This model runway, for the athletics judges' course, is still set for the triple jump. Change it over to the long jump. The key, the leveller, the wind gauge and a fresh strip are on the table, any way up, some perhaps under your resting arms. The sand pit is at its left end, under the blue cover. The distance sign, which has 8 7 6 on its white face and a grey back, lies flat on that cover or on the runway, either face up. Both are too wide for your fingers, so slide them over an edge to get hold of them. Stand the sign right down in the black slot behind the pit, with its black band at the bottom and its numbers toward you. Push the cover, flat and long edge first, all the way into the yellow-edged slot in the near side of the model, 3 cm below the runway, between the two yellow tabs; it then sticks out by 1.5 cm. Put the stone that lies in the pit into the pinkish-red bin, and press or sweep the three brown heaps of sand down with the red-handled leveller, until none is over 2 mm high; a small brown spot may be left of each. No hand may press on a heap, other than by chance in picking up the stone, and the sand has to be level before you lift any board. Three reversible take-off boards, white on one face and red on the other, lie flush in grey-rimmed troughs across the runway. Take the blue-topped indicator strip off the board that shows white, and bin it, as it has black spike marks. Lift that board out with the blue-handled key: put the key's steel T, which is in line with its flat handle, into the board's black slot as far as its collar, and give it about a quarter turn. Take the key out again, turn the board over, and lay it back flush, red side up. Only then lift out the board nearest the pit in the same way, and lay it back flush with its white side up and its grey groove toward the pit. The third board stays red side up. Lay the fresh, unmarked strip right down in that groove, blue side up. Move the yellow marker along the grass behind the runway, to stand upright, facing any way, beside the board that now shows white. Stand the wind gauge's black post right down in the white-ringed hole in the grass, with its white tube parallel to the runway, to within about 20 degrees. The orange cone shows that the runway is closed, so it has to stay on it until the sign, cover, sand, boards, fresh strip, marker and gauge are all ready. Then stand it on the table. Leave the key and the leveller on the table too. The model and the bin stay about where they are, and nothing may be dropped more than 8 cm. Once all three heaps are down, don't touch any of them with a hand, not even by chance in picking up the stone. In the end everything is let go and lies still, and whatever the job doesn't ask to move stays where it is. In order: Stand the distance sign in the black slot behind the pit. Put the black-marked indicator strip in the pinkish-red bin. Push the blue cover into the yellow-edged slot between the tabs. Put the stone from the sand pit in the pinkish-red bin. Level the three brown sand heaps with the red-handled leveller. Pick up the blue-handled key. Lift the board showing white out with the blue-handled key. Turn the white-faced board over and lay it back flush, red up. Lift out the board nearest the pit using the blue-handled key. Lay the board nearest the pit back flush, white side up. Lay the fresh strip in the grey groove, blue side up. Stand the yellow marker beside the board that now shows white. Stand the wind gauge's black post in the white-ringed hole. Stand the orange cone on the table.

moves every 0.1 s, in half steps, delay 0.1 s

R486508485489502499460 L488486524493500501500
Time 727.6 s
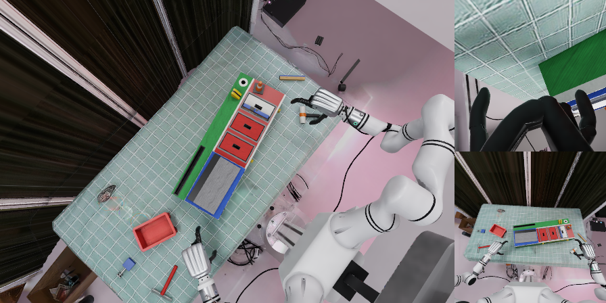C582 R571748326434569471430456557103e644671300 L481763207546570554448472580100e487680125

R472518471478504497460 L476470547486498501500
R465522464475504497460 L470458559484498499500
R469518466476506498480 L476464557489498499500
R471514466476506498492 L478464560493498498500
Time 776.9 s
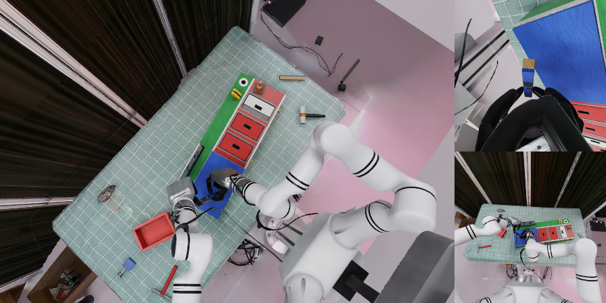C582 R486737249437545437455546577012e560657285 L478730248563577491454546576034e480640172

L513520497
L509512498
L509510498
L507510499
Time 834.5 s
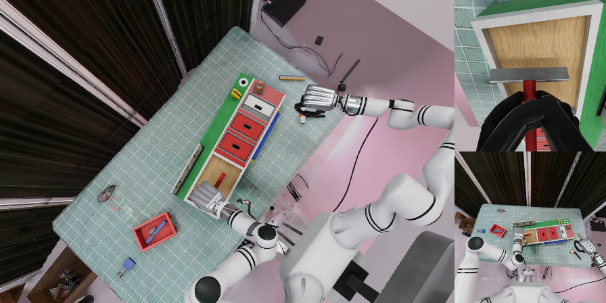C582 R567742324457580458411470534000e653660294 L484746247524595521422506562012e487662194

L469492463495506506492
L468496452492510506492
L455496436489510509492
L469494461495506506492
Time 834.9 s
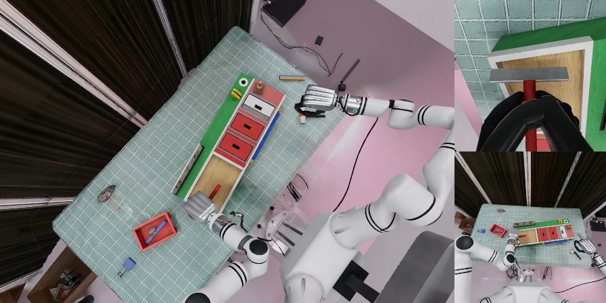C582 R567742324457580458411470534000e653660294 L478746237522597513425508566012e482658186

L472500464495506506492
L466506453492510509492
L455508436489510511492
L471502462493506508492
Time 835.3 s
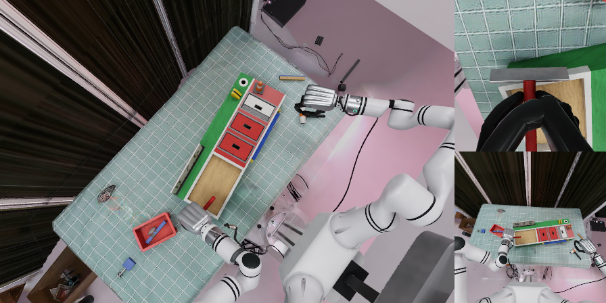C582 R567742324457580458411470534000e653660294 L472747228518598506429508570012e479656179

L473508465495506509492
L468514456493508511492
L459522438490506513492
L473510465495504509492
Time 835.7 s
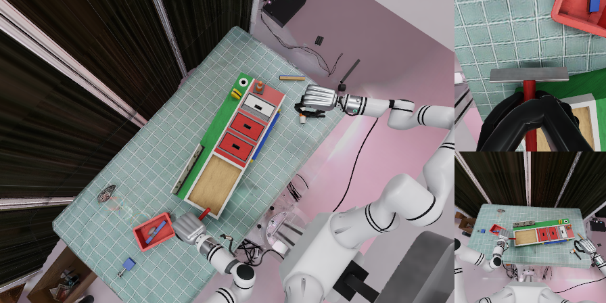C582 R567742324457580458411470534000e653660294 L467750220513599501432508572012e477657174

L476514466495504509492
L472522458494506512492
L463532440493504513492
L476518466497502510492
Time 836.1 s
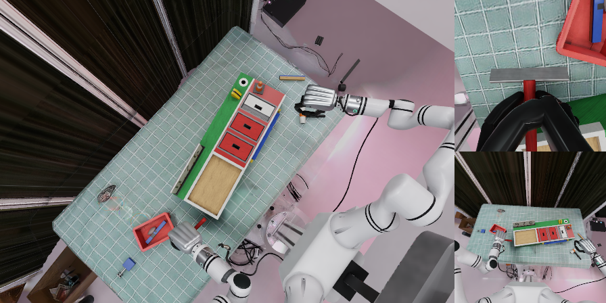C582 R567742324457580458411470534000e653660294 L462755211507600495434508574012e476660170

L479520466497502510492
L475528461497502512492
L470538442494500515492
L481520469497500510492
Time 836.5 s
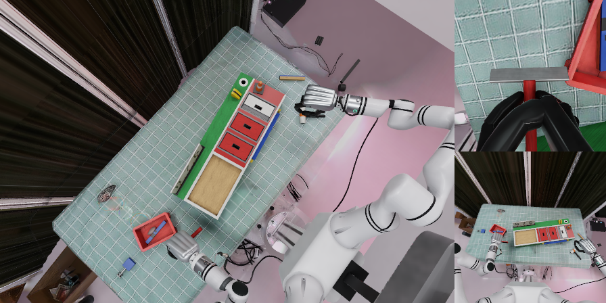C582 R567742324457580458411470534000e653660294 L458761202500600492434506575012e476667166

L483522468497500510492
L477530460498500514492
L477540444495498514492
L485522468499500508492
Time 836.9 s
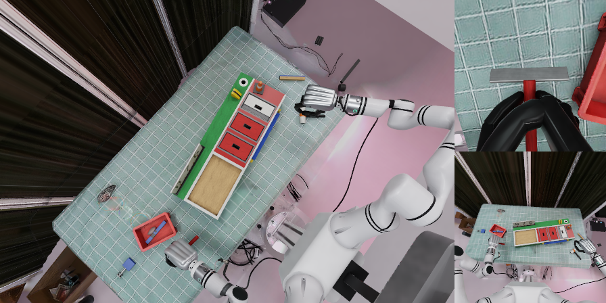C582 R567742324457580458411470534000e653660294 L453769192492599488433503574012e477676162

L488522481501500507492
L488526484501500507492
L492530481499498506492
L493522488499500506492
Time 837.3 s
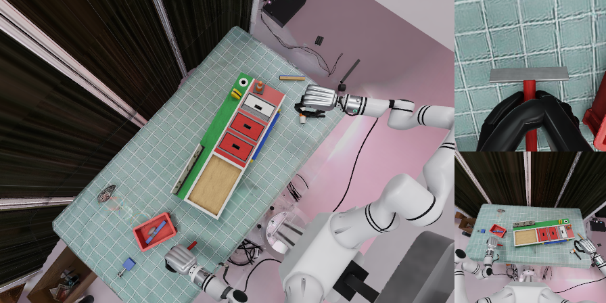C582 R567742324457580458411470534000e653660294 L452774187488598487432502574012e478682160

L494518492
L495508496501500504492
L497508500
L497508502
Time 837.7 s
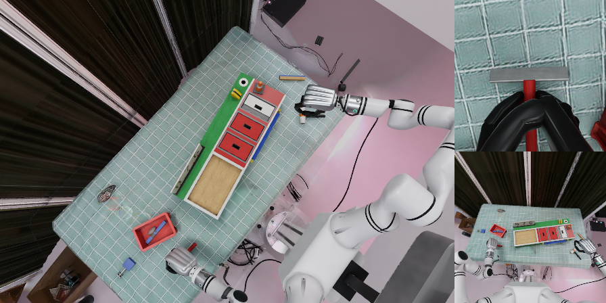C582 R567742324457580458411470534000e653660294 L451778186486598486432501573012e480686159

L497508502
L498510504
L498510504
L498510504
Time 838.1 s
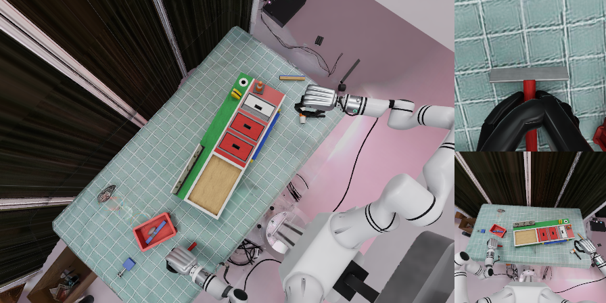C582 R567742324457580458411470534000e653660294 L451780185486598486432501573012e481688159

L498504504
hold
Le500502490
Le500502490
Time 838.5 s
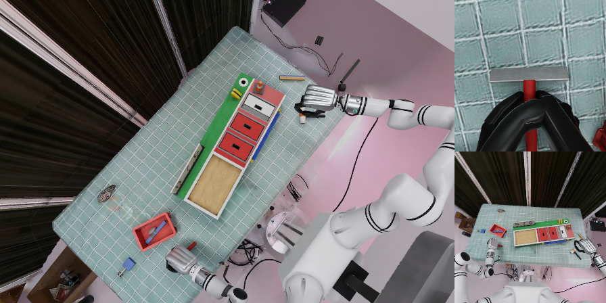C582 R567742324457580458411470534000e653660294 L451781186485598486432500574012e481689159

hold
hold
hold
L501502502500500500531
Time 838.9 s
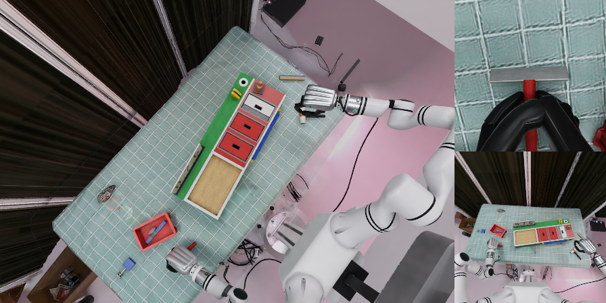C582 R567742324457580458411470534000e653660294 L451781186485598487432500573012e481689158

L501500502500500500531
L500500500500500500520
L494496499501500502506
L496496498
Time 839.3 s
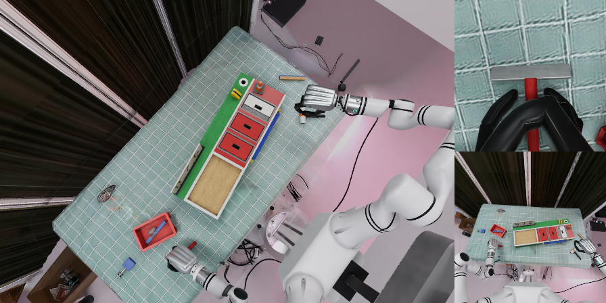C582 R567742324457580458411470534000e653660294 L451781186486598487432500574031e481689158

L496496498
hold
L502470503
L508442507
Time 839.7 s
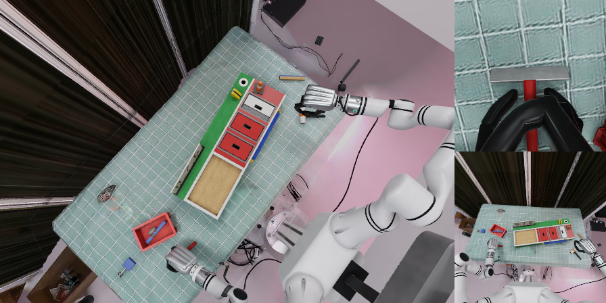C582 R567742324457580458411470534000e653660294 L452779186486598487432501574031e480686159

L475424514498494504527
L445424515492488506527
L431440518493488508516
L434460519496492505505
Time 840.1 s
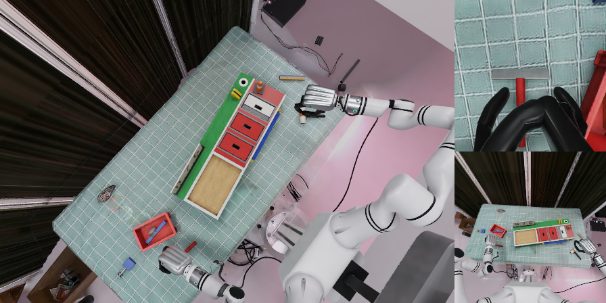C582 R567742324457580458411470534000e653660294 L445767188484597483429501570054e477677161

L438472515496492505500
L434480516496494505500
L432490517498494504500
L431494516498494504500
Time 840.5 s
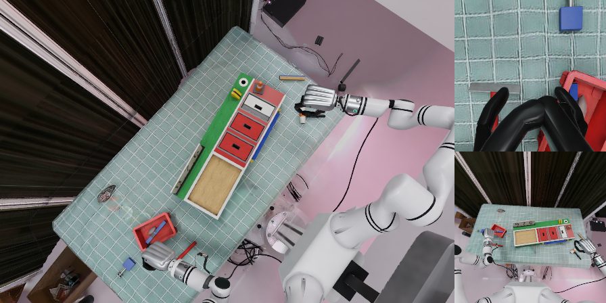C582 R567742324457580458411470534000e653660294 L432762191481596479425500567056e476670164

L433504514
L434512513500498503500
L440516511498496501500
L466514509
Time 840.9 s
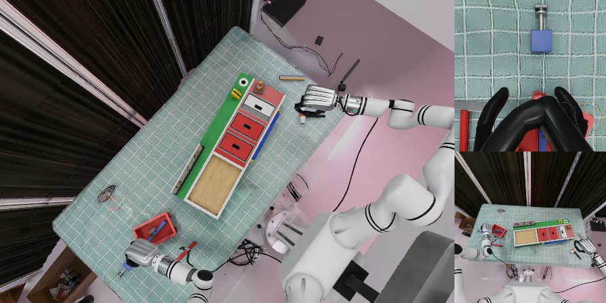C582 R567742324457580458411470534000e653660294 L417762193479595477423498564056e476670165

L473514508
L474518505
L475520504
L481518502
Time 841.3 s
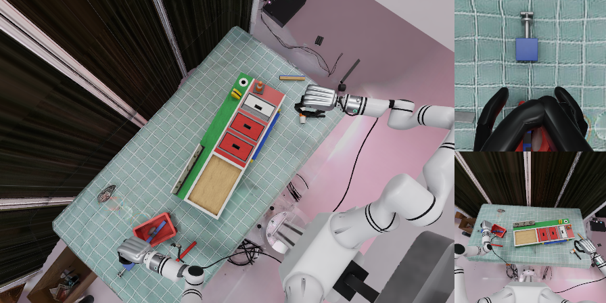C582 R567742324457580458411470534000e653660294 L411765194479595477423498564056e477672167

L486514501
L487512500
L491510502
L491510502500500497500
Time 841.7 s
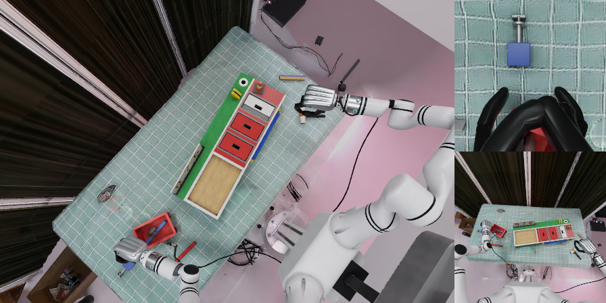C582 R567742324457580458411470534000e653660294 L407767195479595477423499564056e477675167

L491510502
L490508500
L496508501
L498506501
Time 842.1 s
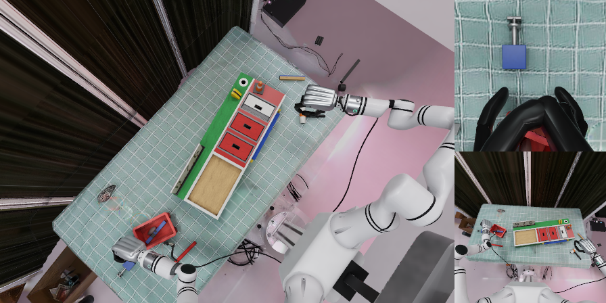C582 R567742324457580458411470534000e653660294 L405768195480595477423499563056e477676167

L501504502
hold
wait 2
L498516474
L494528454499502498500
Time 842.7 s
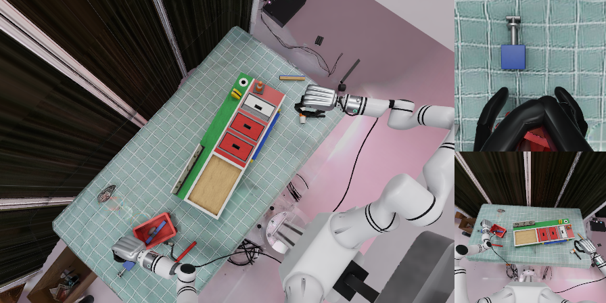C582 R567742324457580458411470534000e653660294 L405769194480596478423499564056e478677166

L496530450
L497526467
L498526474
L499524476
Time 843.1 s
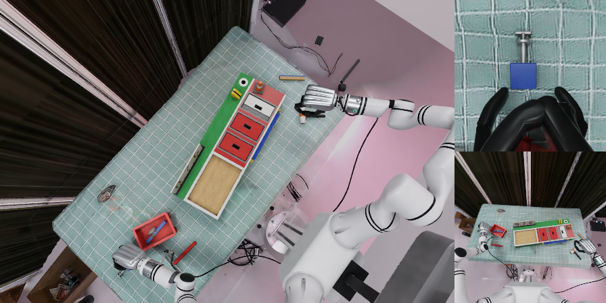C582 R567742324457580458411470534000e653660294 L404775186481595477423500564056e478681162

L498518481
L500510490
L501512494
L499514498
